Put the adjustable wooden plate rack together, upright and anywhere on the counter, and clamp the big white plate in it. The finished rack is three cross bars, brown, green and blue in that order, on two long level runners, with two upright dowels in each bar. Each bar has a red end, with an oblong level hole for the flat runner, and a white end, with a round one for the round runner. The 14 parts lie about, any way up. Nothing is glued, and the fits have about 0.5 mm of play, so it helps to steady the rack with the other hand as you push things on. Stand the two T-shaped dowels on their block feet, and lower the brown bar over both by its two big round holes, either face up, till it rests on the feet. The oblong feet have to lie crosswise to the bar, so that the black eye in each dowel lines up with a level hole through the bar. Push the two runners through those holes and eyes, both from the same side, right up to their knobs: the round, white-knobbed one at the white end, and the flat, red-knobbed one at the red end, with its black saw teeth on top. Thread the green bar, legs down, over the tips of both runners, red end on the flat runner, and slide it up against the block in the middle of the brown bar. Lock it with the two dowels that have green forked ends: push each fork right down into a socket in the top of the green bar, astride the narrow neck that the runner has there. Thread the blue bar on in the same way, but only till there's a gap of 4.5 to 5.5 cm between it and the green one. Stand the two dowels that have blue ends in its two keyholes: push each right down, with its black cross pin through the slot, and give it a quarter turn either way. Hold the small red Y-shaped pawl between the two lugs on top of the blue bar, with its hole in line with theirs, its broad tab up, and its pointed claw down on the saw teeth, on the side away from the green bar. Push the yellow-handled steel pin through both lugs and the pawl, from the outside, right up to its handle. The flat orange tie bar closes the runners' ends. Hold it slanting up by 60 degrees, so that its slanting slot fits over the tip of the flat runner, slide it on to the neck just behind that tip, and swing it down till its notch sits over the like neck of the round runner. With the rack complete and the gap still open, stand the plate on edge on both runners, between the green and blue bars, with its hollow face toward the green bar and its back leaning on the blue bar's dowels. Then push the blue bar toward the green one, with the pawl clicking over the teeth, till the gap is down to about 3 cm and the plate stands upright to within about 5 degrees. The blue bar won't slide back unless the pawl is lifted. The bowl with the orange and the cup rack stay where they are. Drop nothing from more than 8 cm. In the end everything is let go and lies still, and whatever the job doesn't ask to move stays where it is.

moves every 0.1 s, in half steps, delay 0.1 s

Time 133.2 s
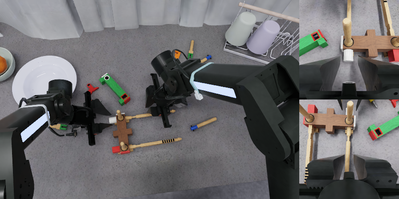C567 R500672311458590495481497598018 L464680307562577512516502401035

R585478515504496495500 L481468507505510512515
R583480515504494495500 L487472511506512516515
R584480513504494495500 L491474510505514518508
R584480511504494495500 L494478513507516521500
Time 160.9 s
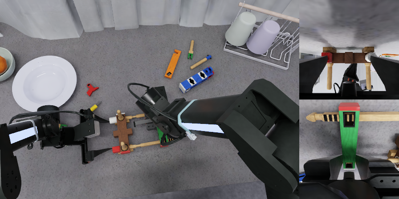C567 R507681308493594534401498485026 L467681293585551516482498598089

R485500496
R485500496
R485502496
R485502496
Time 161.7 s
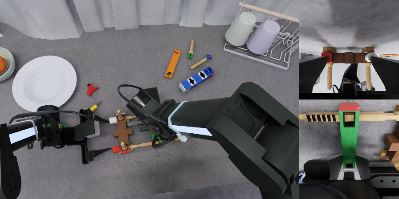C567 R502681307492594534401497486026 L467681293585551516482498598089

R483500495
R483500495
R483500495
R485500496
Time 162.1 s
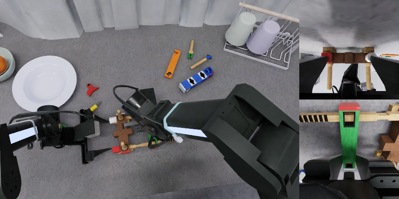C567 R499681307492594534401497486026 L467681293585551516482498598089

R483500495
R483500495
R483500495
R483500495
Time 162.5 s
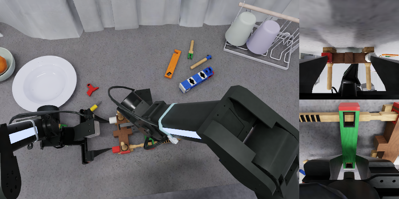C567 R496681306492594534401497486026 L467681293585551516482498598089

R483500495
R483500495
R482500497
R481500495
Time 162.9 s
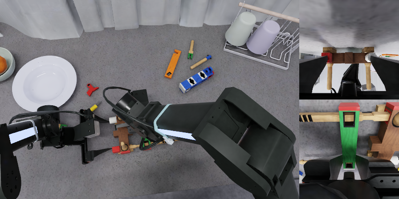C567 R493681306492594534401497486026 L467681293585551516482498598089

R483500495
R483500495
R483500495
R483502495
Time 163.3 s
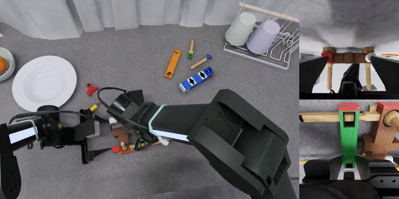C567 R490681305492594534401497486026 L467681293585551516482498598089

R485502496
R485500496
R485500496
R487500496
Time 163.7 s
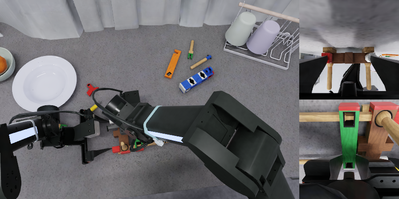C567 R487681305493594534401497486026 L467681293585551516482498598089

R487500494
R489500495
R490500497
R490500497
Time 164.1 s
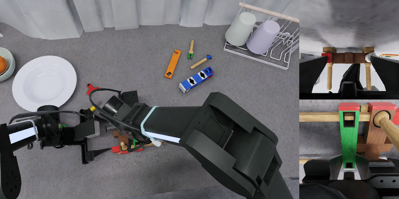C567 R487681305494594535401499486026 L467681293585551516482498598089

R488500497
R490500497
R492500498
R494500498
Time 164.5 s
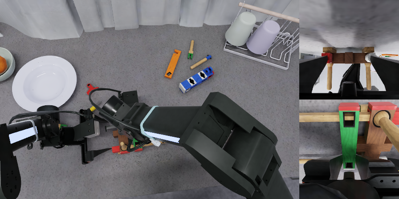C567 R487681305494594535401498487026 L466681293584551517482498598089

R494500500
R494500500
R494500498
R496500499
R496500499
R496500499
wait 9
R496500499499498502514
R496500499499498502507
R498500499500498500505
R506500500
R506500500
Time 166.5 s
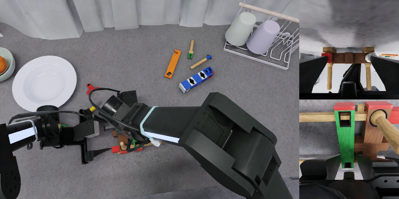C567 R486681305492593535401497486034 L466681293584551517482498598089

R504500499
R504500499 L492490498
R504500499 L486480498
R506480493 L471474500500502508460
R508462488 L457474505500504515460
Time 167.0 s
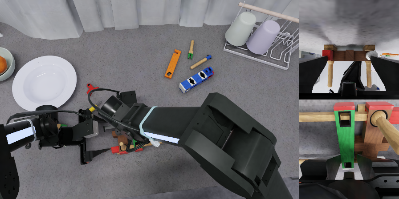C567 R485681304492594534401497485033 L465678292585551515483498599076

R513450483 L438486506499506527465
R515448483 L430496506498506537484
R519472491499504496500 L426504506497508543494
R521490500500506494500 L423508508496510545500
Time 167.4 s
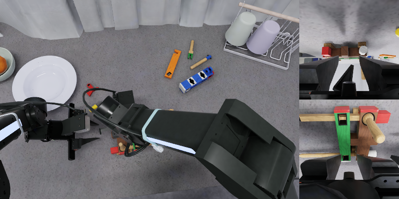C567 R484672301489593534401495484033 L456675295575564512488495599041

R518502501500504494500 L419510507495510546500
R518502503500504494500 L419510507495510546500
R515500504502504494500 L419508509495510546500
R515500504502504494500 L419506509495510546500
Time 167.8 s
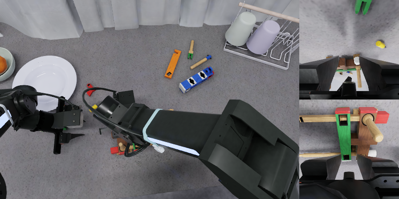C567 R485672300490594533401495484033 L443676298557582507497494600041

R513500506 L419508507495510546500
R511500505 L424510504495508542500
R507500504 L440510500495506532500
L449508498495504526500
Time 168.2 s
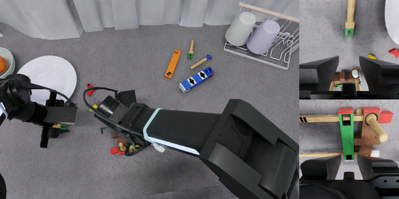C567 R486672301493594534401497486033 L433677300537593504504495600041

L452508499496504524500
L454506500496504522500
L461506500497502518500
L468506497498502514500
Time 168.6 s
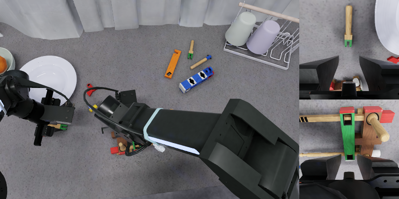C567 R486672301493594534401498486033 L428677300527596502508496600041

L468506497498502514500
L466506501498502516500
L464504502498500516500
L466506501498500516500
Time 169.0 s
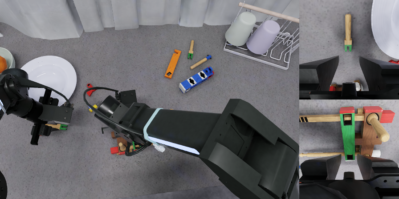C567 R486672301493594534401498486033 L425677301521598502509496599041

L474506497497500512500
L480506497498500508500
L484506498
L484504498
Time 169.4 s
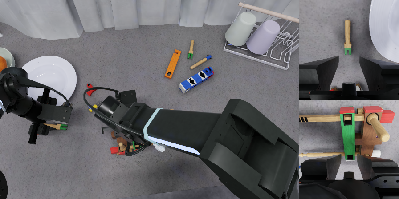C567 R486672301493594534401498486033 L423677301519598501510497599041

L484504498
L485506496
L487504496
L492502498
hold
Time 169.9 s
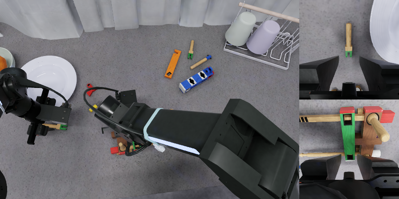C567 R486672301493594534401498486033 L422678300517599500510498600041

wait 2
L500504500
L500506500
L502510501
L502514499
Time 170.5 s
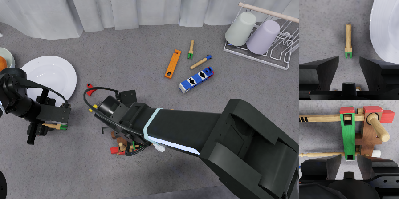C567 R486672301493594534401498486033 L421679301516599501510498599041

L502516499
L504516499
L504516499
L504516499
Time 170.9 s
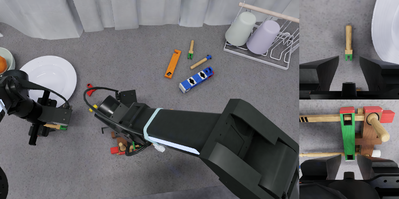C567 R486672301493594534401498486033 L422681301516599501510498599041

L504516499
L504516499
L506516500
L506514500
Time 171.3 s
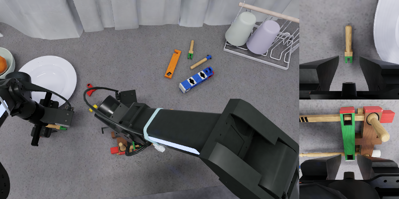C567 R486672301493594534401498486033 L422684301516599501510498599041

L507514498
L505516497
L504514499
L502512499
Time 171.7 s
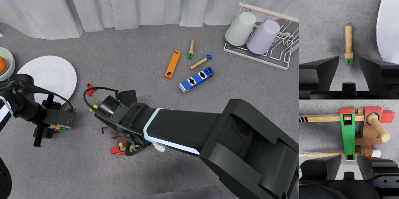C567 R486672301493594534401498486033 L423687301516599501511498599041

L502510501
L502510499
L502508499
L502508501
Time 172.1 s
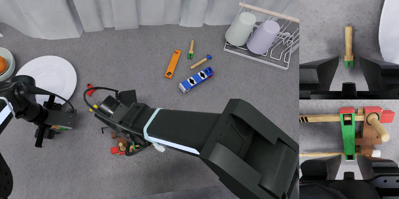C567 R486672301493594534401498486033 L423688301516599501511498599041

L502508499
L502508499
L500500500
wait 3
L501498498
L503496497
L503496497
